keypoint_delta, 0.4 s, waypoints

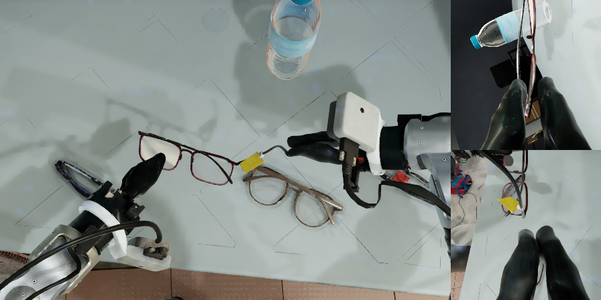R 86 681 208, -90 42 13, 18 7 98, 0. L -84 699 191, 58 28 76, -44 90 0, 8. Camera 847, 0 96 29, 100 0 0

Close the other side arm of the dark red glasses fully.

R496497488499497498499497499 L509510500512480499501494500
